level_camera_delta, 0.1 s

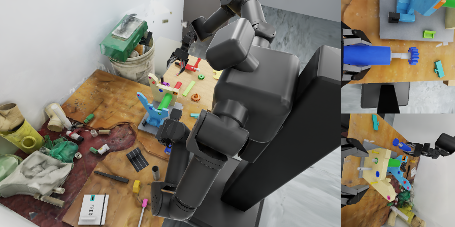R 13 829 879, -45 48 -75, -89 -26 36, 64. L 7 959 494, 15 96 23, 92 -5 -38, 44. Camera 1028, 0 82 58, 100 0 0

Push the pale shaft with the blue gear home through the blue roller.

R500500500500500500499 L512464504505516499456
